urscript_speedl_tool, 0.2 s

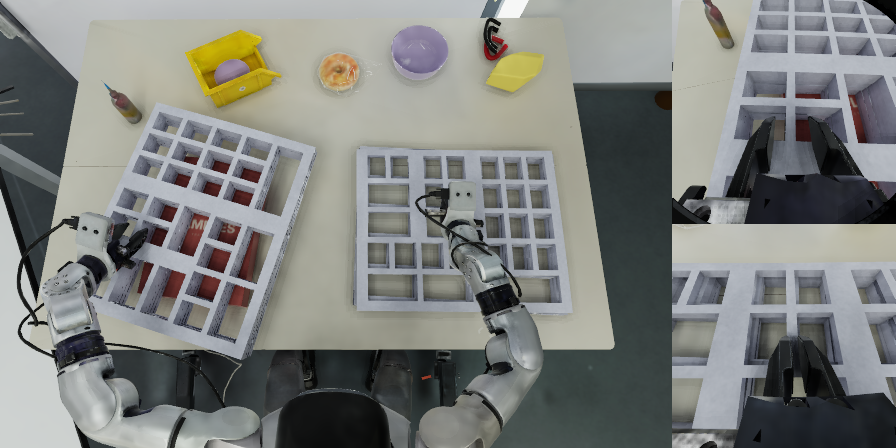R 230 841 280, 0 63 78, 100 0 -1, 8. L -387 761 194, 24 62 74, 95 -2 -30, 35. Camera 880, -1 97 26, 100 1 0

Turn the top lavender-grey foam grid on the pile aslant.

speedl(in_tool([0.000, 0.000, 0.000, 0.00, 0.00, 0.00]), a=5) # right
rq_move(255) # right
speedl(in_tool([0.003, 0.000, -0.009, -0.01, -0.02, -0.01]), a=5) # left
rq_move(146) # left
